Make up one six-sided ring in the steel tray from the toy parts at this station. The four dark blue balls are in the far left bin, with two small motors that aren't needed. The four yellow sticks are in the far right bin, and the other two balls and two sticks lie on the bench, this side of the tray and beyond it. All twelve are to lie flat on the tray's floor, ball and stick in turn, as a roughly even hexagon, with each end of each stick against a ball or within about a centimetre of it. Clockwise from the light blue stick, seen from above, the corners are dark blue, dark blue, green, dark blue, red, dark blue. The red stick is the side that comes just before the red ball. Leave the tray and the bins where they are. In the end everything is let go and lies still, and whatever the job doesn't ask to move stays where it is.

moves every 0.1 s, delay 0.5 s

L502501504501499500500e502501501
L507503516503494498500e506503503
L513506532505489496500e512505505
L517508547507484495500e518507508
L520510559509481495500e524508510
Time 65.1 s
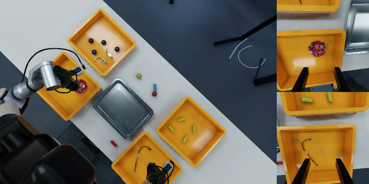C587 R528756155516598508568495427055e480718105 L408758275509599495568490427054e350714250

L520510566511479495500e529509511
L518510569511478495500e532508511
L516511568511478495500e534506512
L514511565511479496500e535504512
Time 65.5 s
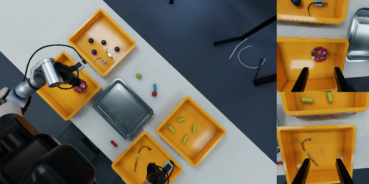C587 R528756155516598508568495427055e480718105 L412761288513599504577492437054e354715252

L512511558510482498500e536502511
L510510550509485499500e535500511
L510510541508487499500e533499509
L510509532506490500500e529497508
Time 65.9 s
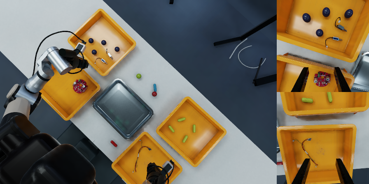C587 R528756155516598508568495427055e480718105 L418765312515596522591495459054e364718256

L509507523505493501500e525496507
L508505517504495501500e519497505
L506504509e512498503
L503501503e505499501
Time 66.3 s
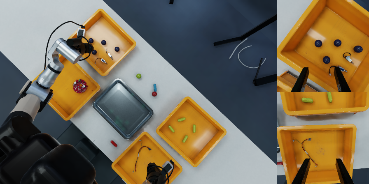C587 R528756155516598508568495427055e480718105 L422770338509591541599497485054e379719260

hold
hold
hold
hold
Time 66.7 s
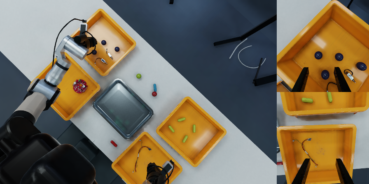C587 R528756155516598508568495427055e480718105 L425772345504588547600499492054e386718262

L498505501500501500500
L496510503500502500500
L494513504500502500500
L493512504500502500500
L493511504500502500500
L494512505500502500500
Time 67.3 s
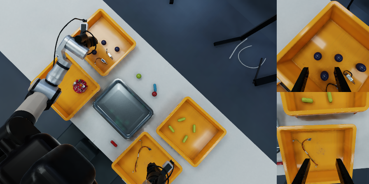C587 R528756155516598508568495427055e480718105 L425773345505588547600499492054e387717263

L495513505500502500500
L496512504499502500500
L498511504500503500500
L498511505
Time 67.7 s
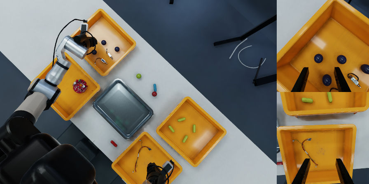C587 R528756155516598508568495427055e480718105 L424777347506588547599499489054e387717263

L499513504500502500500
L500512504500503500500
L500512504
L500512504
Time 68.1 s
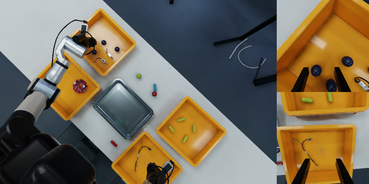C587 R528756155516598508568495427055e480718105 L422783348508588546599499485054e387717264

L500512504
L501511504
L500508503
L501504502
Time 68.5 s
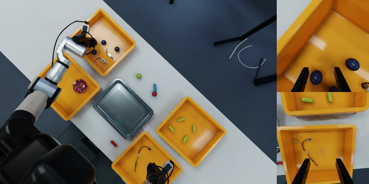C587 R528756155516598508568495427055e480718105 L422789350510588546598499481054e389715265

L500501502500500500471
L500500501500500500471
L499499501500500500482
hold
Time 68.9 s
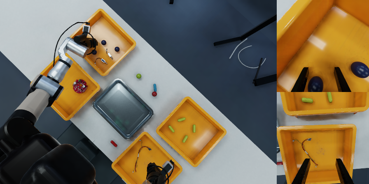C587 R528756155516598508568495427055e480718105 L422793351510588546598499481054e392713267

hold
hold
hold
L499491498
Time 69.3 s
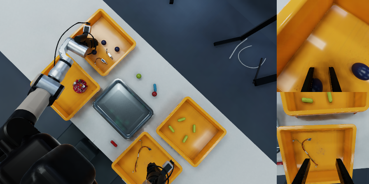C587 R528756155516598508568495427055e480718105 L422794351510588546598499481026e393712268

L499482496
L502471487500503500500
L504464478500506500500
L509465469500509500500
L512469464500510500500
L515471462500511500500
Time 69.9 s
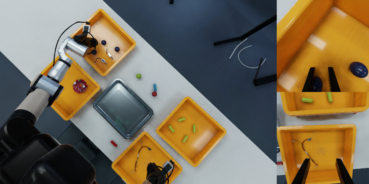C587 R528756155516598508568495427055e480718105 L422790351510588546598499481025e390714266

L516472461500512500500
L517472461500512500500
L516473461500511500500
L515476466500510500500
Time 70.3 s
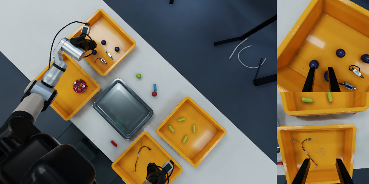C587 R528756155516598508568495427055e480718105 L426775340515588545595499470025e381719260

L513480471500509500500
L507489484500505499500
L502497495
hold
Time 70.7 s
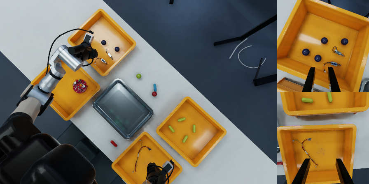C587 R528756155516598508568495427055e480718105 L431764326521588542590500456025e376722255

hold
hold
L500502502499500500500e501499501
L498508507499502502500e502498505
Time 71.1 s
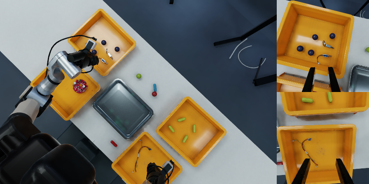C587 R528756155516598508568495427055e480718105 L435758317525588540585499447025e374723253

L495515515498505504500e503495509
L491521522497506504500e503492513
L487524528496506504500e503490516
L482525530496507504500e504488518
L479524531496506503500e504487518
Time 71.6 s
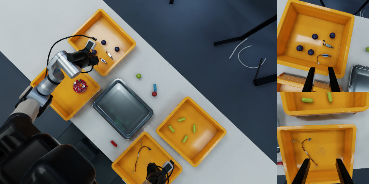C587 R528756155516598508568495427055e480718105 L435759317525589539585499447025e374722254

L477523531496504502500e504486518
L476520529497504501500e504486517
L476516525498503500500e503487515
L478512520e502489512
